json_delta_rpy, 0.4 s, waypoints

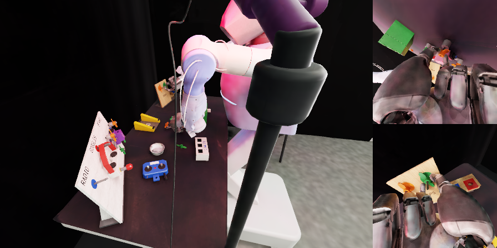R 571 -370 147, 97 -22 -13, -17 -93 32, 26, tips -51 -71 199, -47 -104 198, -28 -75 101, -8 -76 93, 11 -84 84. L 383 21 42, -2 -50 -87, 100 -5 0, 15, tips -44 83 192, -44 107 192, -28 79 96, -7 80 91, 13 87 82. Camera 236 816 597, 12 -82 -55, -99 -15 0

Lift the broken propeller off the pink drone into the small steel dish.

{"right": {"position": {"x": 0.2, "y": 0.0, "z": 0.2}, "grip": 0.30, "thumb": {"thumb_x": 0.2, "thumb_y": -0.4, "thumb_z": -0.1}, "index": {"index_x": 0.1, "index_y": 0.3, "index_z": -0.1}}, "left": {"position": {"x": 0.8, "y": -0.1, "z": 23.2}, "rotation": {"roll": 0.0, "pitch": 0.1, "yaw": 0.5}, "grip": 0.07}}
